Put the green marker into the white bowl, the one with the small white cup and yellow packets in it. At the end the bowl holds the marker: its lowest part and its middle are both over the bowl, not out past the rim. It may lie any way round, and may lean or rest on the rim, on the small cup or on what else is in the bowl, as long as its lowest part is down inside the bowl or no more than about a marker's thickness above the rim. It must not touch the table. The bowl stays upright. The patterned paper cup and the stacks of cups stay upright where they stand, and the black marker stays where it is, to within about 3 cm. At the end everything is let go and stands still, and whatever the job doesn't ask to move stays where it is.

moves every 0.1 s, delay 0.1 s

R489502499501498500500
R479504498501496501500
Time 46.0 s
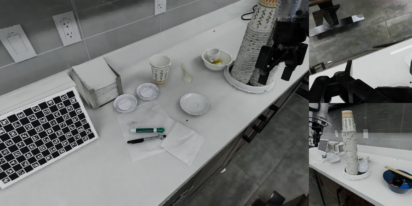C548 R586590346501593464407488466087e658495281

R455510496503490502500
R434513495504484503500
R417517495505477505500
R408520496506471506500
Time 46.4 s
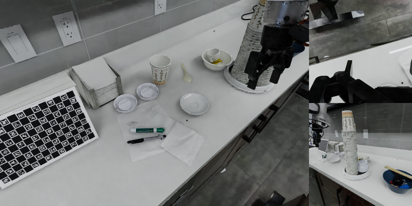C548 R576593344503595468411488457087e654495284

R406524498507466507500
R407526501509462506500
R408528503510460506500
R407529503511459507500
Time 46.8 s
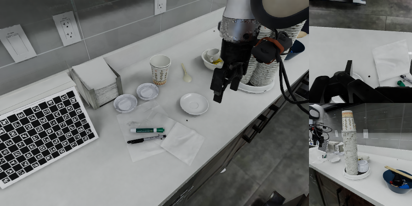C548 R550600341505597477430487429087e641497293

R407530503510459507500
R407532502510460507500
R407533502509463507500
R407535502508466506500
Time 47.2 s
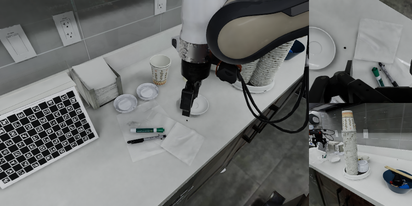C548 R525609339505599491465493407087e626503301

R415533503507472505500
R422530503505478504500
R438523505504485503500
R451515506503490502500
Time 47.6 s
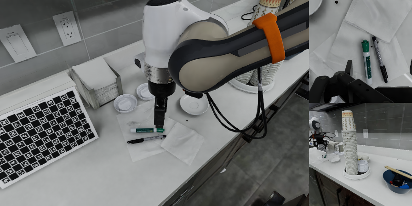C548 R503619338502600498491498400087e611513307

R467507507502494502500
R479501507501496501500
R487497506501497500500
R492496505
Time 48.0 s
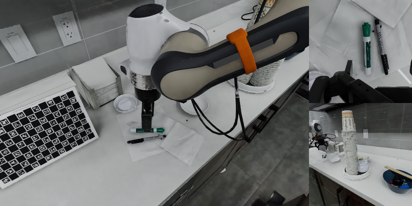C548 R495623338500600499495499400087e605519310

R494496504
R496497503
R497497502
R498499501
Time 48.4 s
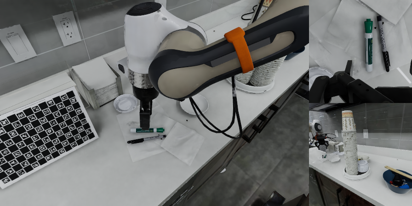C548 R493623339500600500497500400087e604520310

hold
hold
hold
hold
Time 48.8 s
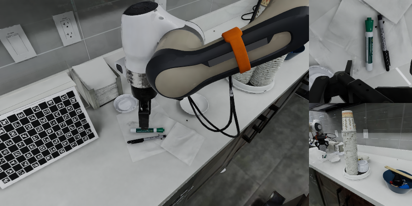C548 R493622339501600500498500400087e603520310

hold
hold
R500508503500500506460
R499516506500500511460
R498530507500499522460
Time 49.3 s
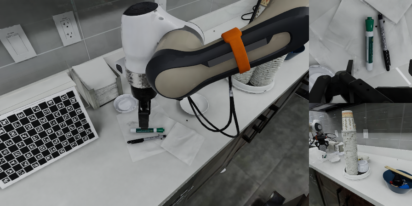C548 R492623340499600500498500400079e603520311

R502540507499499531460
R509540502498499528467
R516534498498500521478
R516522495499501513488
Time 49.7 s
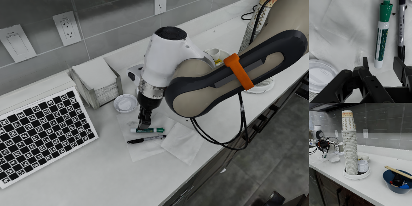C548 R488636344475597501501501400037e605520314

R511513492499501508500
R507509492498501505500
R504508494498502504500
R503505496498502504500
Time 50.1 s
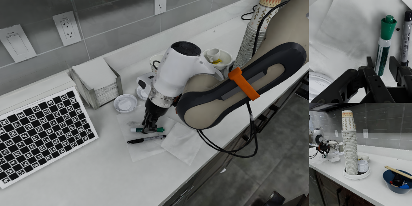C548 R491642343469595501501501400030e606520316

R503503497498502504500
R503501497499502504500
R503500497499502503500
R504499497499502503500
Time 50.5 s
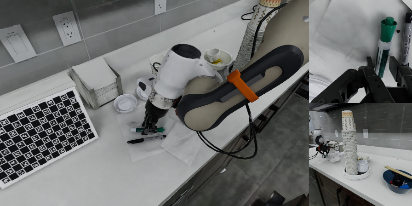C548 R491643343469595501501501400030e606521316

R504499497499502503500
R504499498499502503500
R504498498
R504497499
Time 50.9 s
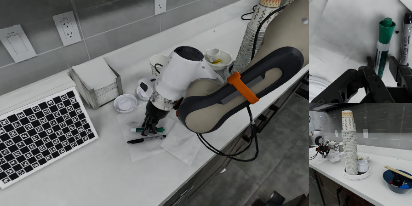C548 R491643342466594501500501400030e606521316

R504496500
R503497500
R501497500
hold
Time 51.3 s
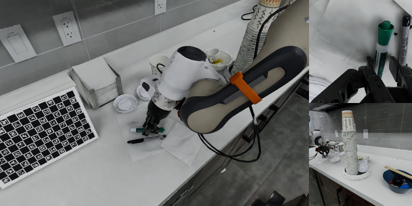C548 R492643342466594501499501400030e607520316

hold
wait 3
R500502500
R500503500
R500503500499500499469
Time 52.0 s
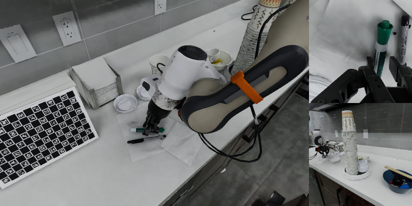C548 R492642342466594501499501400030e607520315

R499502500499500499469
R499502500500500500472
R499502500500499499483
R499502500500499499483
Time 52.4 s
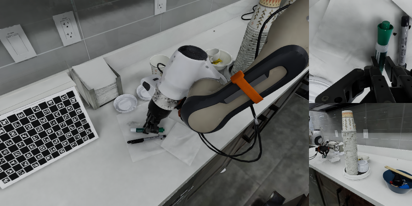C548 R492642342466594501499500400016e607520316

R499502500500500499483
R499502500
R499502500
R499502500
R499502500
R499494500
R499485500
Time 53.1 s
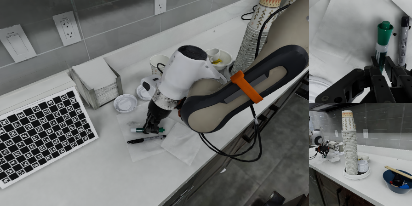C548 R492642342466594500500500400016e607520315

R502464504501505500490
R505444509502511501490
R519432523504522501490
R533428535505531500490
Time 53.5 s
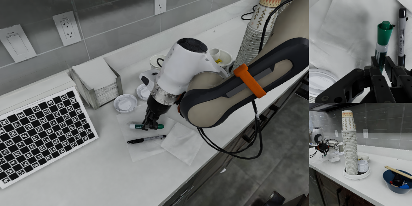C548 R491635344466594502495501400016e609517313

R548440547507540500490
R559453553509545500490
R563469554510549500490
R562481552509550500490
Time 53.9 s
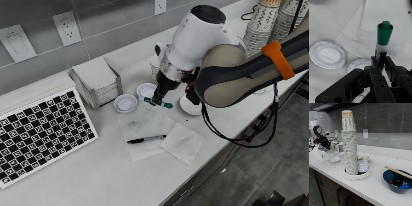C548 R502619359471593521459507409016e617508306

R558487549509551501490
R553490547509551502490
R550491547510551503490
R547490547511551503490
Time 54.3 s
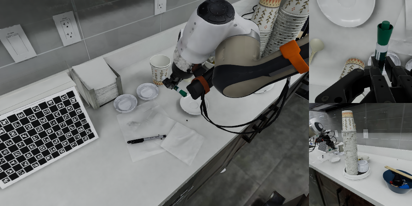C548 R519616375489591540420515442016e620505302

R544489548511551502490
R541489549512551502490
R539492552512551502490
R537496554513550501490
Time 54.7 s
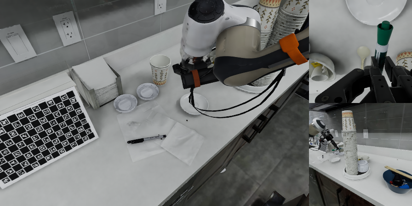C548 R535613388512588547402518492016e619506303

R538499557513550501490
R538500559513550501490
R539502561512550501490
R541504563511551501490
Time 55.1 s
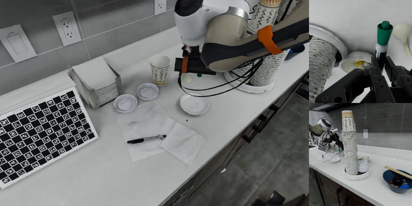C548 R550612403537582544411517542016e613511307

R542507567511548501490
R543509569510544501490
R538511564509536501490
R532511557508528501490
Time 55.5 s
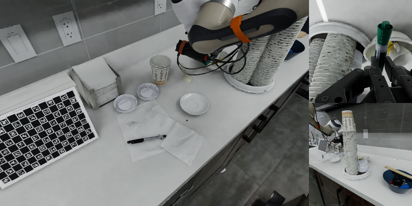C548 R566613421554579529440513579016e606521316

R521509544506519500490
R513506532505512500490
R503502519504507501490
R498500511503505501490
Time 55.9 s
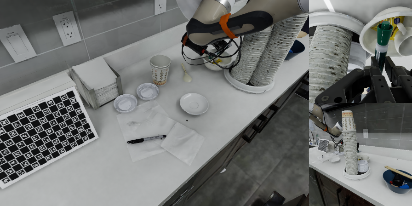C548 R575616433559577521456510589016e603530324

R497498506502504501490
R498498505502503501490
R499499506502503501490
R500499505502503501490
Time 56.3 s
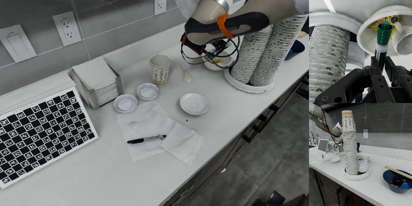C548 R575616433560577521457509590016e602532325

R500500505502503501490
R500500504
R500500503
hold
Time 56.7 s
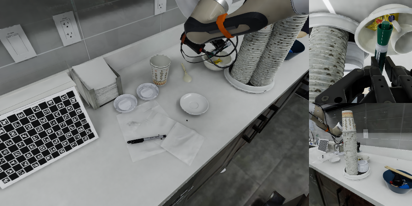C548 R575616435560577521459507591016e602533326

hold
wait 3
R508503503
R516507507
R527517512
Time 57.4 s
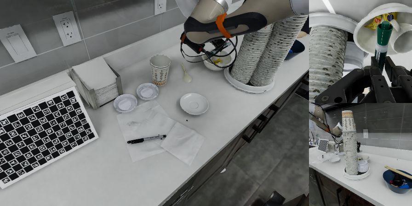C548 R575616435560577521460507591016e602533326

R535527515
R530533514
R523535510500497501490
R512531505500496501490
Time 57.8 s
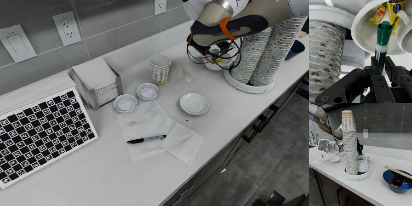C548 R584622439561577519462507592016e603534329

R504527501500496501490
R500522499501496501490
R499520499501497501490
R499514499501497501490
